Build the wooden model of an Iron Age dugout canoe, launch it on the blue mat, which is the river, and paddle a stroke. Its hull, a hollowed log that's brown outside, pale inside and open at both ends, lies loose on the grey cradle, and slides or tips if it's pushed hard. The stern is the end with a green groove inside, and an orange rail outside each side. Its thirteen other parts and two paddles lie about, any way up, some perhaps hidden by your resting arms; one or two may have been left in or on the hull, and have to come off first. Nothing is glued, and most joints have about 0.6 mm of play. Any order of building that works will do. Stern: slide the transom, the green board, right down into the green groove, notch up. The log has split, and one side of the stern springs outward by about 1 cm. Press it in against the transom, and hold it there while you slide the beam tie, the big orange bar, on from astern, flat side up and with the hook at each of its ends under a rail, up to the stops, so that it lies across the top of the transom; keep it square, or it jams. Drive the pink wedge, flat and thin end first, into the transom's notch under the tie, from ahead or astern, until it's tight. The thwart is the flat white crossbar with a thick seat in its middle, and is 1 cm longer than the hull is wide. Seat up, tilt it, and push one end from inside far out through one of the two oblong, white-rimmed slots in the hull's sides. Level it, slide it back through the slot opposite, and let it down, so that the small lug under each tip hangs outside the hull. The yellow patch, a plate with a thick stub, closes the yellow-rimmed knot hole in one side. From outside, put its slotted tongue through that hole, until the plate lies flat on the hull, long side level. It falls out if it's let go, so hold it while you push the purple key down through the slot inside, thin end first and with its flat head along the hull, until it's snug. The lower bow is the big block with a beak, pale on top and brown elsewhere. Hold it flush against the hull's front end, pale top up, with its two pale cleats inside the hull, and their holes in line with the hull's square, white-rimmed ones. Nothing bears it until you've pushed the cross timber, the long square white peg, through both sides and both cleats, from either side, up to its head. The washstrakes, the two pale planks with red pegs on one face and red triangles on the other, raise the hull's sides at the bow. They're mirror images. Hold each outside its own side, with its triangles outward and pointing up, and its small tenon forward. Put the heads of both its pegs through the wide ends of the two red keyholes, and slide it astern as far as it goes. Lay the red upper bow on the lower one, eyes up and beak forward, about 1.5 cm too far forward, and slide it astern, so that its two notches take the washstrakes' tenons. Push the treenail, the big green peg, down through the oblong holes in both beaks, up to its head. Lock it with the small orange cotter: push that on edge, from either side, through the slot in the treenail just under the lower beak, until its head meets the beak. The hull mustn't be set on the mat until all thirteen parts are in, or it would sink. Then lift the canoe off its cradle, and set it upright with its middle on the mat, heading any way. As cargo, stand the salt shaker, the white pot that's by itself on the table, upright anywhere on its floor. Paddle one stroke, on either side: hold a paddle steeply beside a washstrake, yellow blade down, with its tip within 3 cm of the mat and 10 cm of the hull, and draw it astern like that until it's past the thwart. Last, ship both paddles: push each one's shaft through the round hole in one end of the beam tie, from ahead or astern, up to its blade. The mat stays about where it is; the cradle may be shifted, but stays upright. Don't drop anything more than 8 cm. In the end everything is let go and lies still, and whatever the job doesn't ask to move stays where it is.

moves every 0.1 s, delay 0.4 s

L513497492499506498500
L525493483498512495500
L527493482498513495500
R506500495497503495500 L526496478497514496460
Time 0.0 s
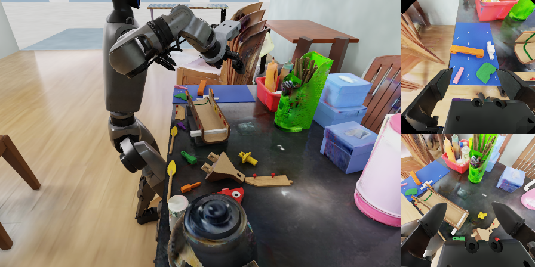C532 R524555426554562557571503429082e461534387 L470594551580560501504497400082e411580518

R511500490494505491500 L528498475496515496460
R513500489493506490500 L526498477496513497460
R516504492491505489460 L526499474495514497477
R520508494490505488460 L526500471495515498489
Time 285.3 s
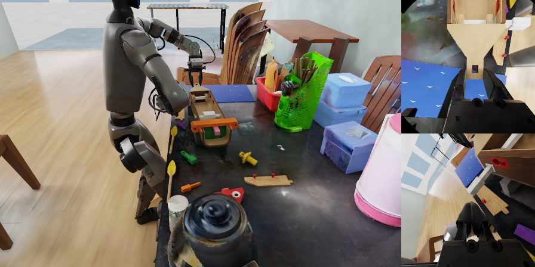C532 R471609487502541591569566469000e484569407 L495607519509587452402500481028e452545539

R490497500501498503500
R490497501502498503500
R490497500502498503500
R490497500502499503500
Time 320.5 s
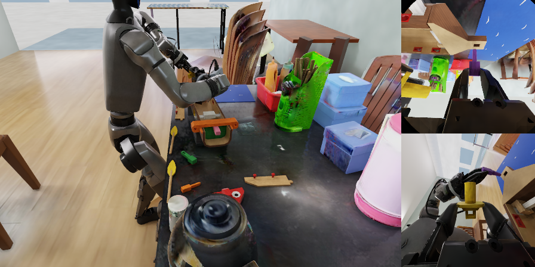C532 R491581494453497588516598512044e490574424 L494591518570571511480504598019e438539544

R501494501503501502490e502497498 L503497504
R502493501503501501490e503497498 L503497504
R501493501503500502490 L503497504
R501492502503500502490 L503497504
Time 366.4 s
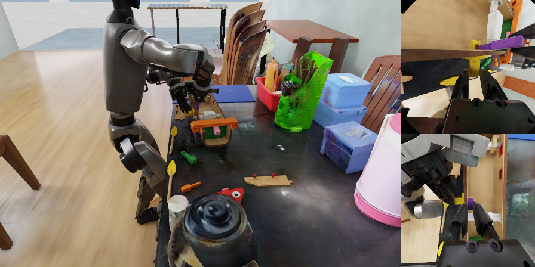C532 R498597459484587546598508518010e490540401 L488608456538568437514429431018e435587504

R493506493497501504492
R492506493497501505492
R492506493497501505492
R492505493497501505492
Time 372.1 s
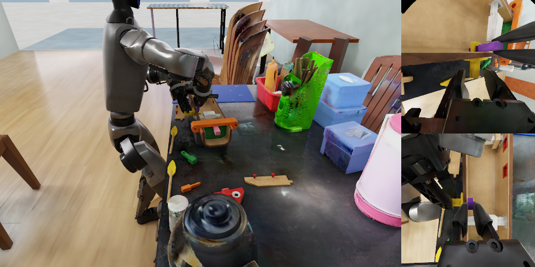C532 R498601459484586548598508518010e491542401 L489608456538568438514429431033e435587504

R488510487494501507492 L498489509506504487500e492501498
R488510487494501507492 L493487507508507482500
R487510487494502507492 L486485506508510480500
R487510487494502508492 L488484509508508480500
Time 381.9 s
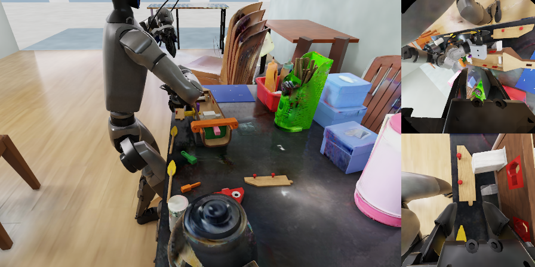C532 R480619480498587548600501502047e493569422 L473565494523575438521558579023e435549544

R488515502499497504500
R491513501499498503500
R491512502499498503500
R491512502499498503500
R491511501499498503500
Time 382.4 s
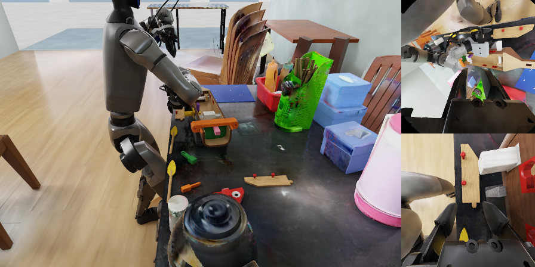C532 R478621481495588548600504503047e493571423 L473565494523575438521558579023e435549544

R491508499499498502500
R491508500499498502500
R491509500499499503500
R491508500499499503500
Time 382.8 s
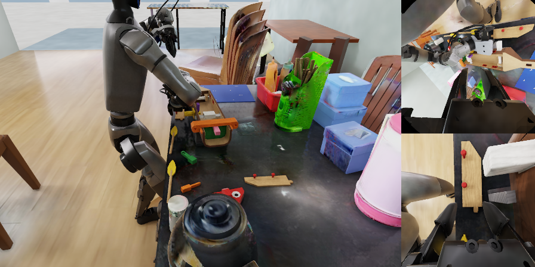C532 R477624483494588548600504504047e492572425 L473565494523575438521558579023e435549544

R491508498498499503500
R491505499499498503500
R491505498499498503500
R491504497499498503500
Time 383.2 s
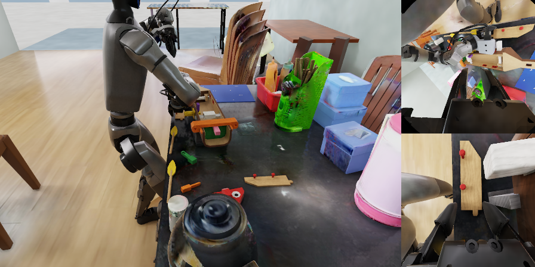C532 R478626484495588548600504504048e492573426 L473565494523575438521558578023e435549544

R491504495498499502500
R491504495498499502500
R491504495498499503460
R491504495498498503460
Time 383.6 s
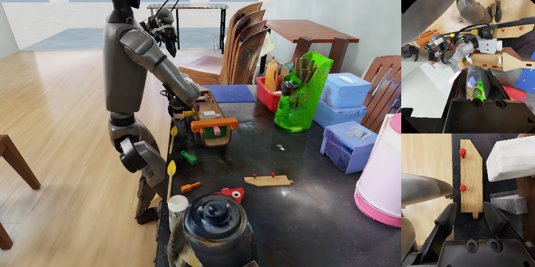C532 R477627485494587549600504504048e492573426 L473565494523575438521558578023e435549544

R490503495498498504463
R490504495498498504463
R490504495498498503463
R490504495498498503490
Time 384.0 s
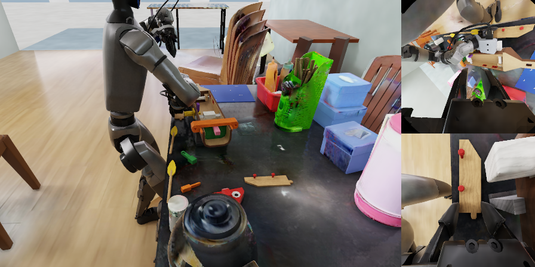C532 R478627485496587549600503503039e491573426 L473565494523575438521558578023e435549544

R490504495498498503490
R490504495498498503490
R490504494498498503490
R490504494498498503490
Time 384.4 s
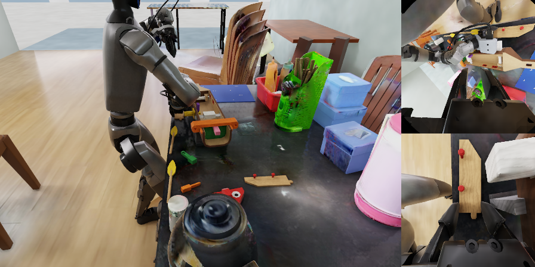C532 R478627485495587549600503504039e491573426 L473565494523575438521558578023e435549544

R490503495498498503490
R490504495498498503490
R490504495498499503490
R490504495498499503490
R490503495498498503490
R490503494498498503490
R490504494498498503490
R486491494498498503490
R481478493498498503490
R476472490503492505490
R476474487508485506490
R480476488511480505490
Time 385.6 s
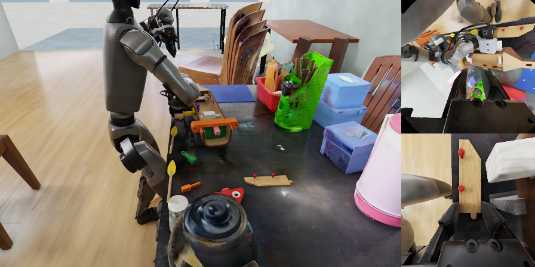C532 R478627485496587548600503504039e492573426 L473565494523575438521558578023e435549544

R482474494513478503490
R485472498513478502490
R488472498512478501490
R494472500511478499490
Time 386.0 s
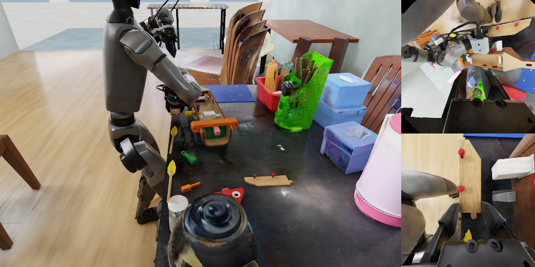C532 R474619482490585551599505513039e493570422 L473565494523575438521558578023e435549544

R497473501510477498490
R500474502509478496490
R503475501508479494490
R506477501508480492490
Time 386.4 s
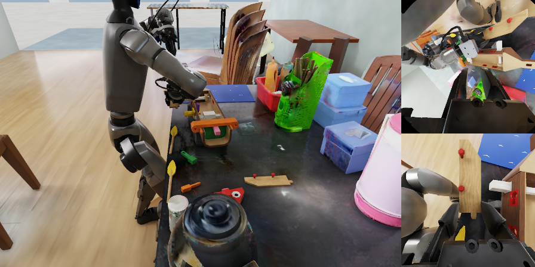C532 R473609481478577560593499536039e496561416 L473565494523575438521558578023e435549544

R509479502507480490490
R512481503507482488490
R514481503507483487490
R516483502507484486490
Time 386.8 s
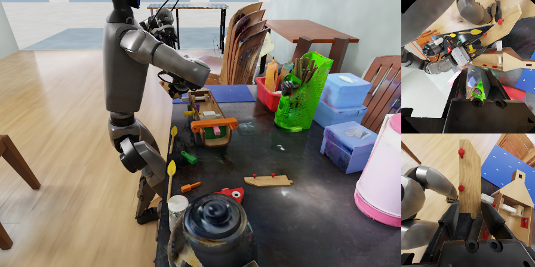C532 R476599483469572562581487557039e498552413 L473565494523575438521558578023e435549544

R516483502506483485490
R515485502506484485490
R515486503506485485490
R513488502506485484490
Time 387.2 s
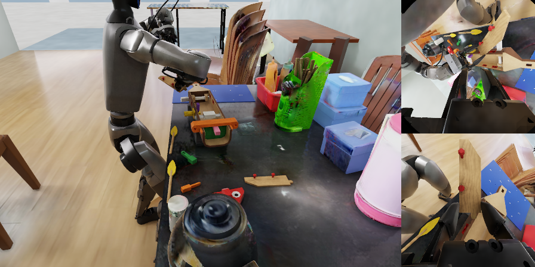C532 R481592484467571562564470570039e499547412 L473565494523575438521558578023e435549544

R512489502506485484490
R510490501505485484490
R509491502505485484490
R506492501504484484490
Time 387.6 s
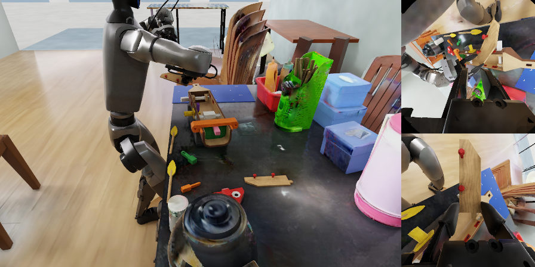C532 R486586486468572562543453577039e499544412 L473565494523575438521558578023e435549544

R504494501504484484490
R502495501504484484490
R501496501504484484490
R500497501503483485490
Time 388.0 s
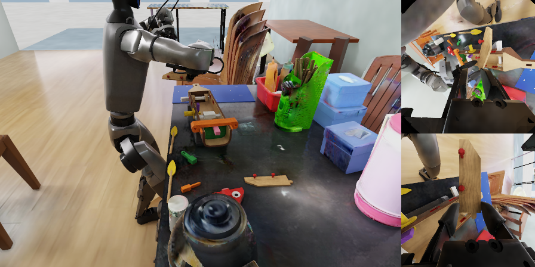C532 R489582487471573562518441579039e499542412 L473565494523575438521558578023e435549544

R499497500502483485490
R498498500501483485490
R499499499501484484490
R498500499501484484490
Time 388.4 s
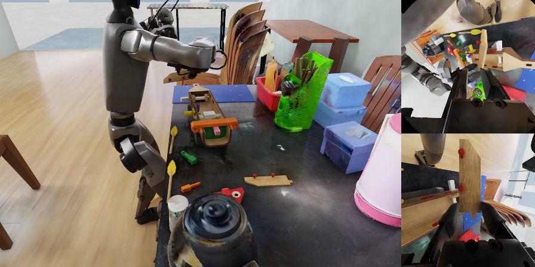C532 R490580488473575560490436576039e500541414 L473565494523575438521558578023e435549544

R499500498501485484490
R499499498500485484490
R499499498500485484490
R499500499499490489490 L503510497501498499500
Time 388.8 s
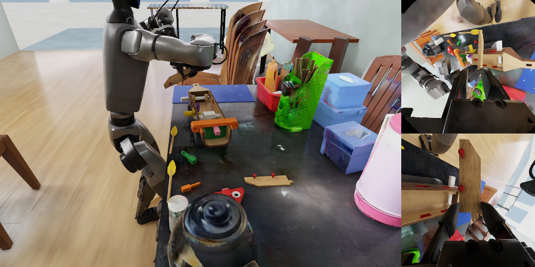C532 R489579488475578557462438569039e501540416 L473565494523575438521558578023e435549544

R500501499499496495490 L506518496501497499500
L507522495501496498500
L506513498501497498500
L505511499
